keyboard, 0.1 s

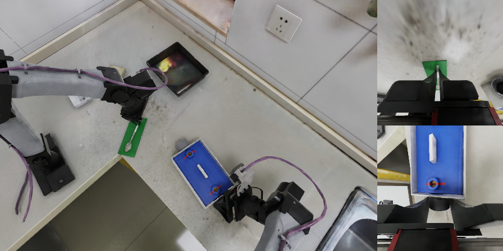R 106 689 28, -65 63 42, 74 42 53, 52. L -192 707 312, 7 98 17, 95 -1 -30, 5. Camera 725, 0 92 38, 100 0 0

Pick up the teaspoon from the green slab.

R> a1 z22 L> a4 r13 s2 j1 x5
